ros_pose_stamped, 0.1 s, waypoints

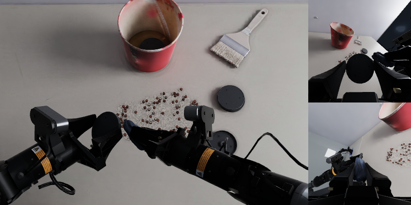R 201 21 231, 48 83 -29, 24 -44 -86, 26. L 221 100 205, 63 -69 -36, -55 -72 42, 73. Camera -2 -8 850, 40 1 -92, 0 -100 -1
right_pose: {position: {x: 0.2013, y: 0.0213, z: 0.2312}, orientation: {x: -0.802, y: 0.033, z: -0.280, w: 0.527}}
right_gripper: {position: 0.0264}
left_pose: {position: {x: 0.2215, y: 0.0996, z: 0.2045}, orientation: {x: 0.810, y: -0.151, z: 0.450, w: 0.344}}
left_gripper: {position: 0.0733}

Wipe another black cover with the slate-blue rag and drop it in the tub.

right_pose: {position: {x: 0.2025, y: 0.0170, z: 0.2323}, orientation: {x: -0.754, y: -0.260, z: -0.473, w: 0.374}}
right_gripper: {position: 0.0000}
left_pose: {position: {x: 0.2239, y: 0.1013, z: 0.1992}, orientation: {x: 0.770, y: -0.309, z: 0.505, w: 0.238}}
left_gripper: {position: 0.0326}
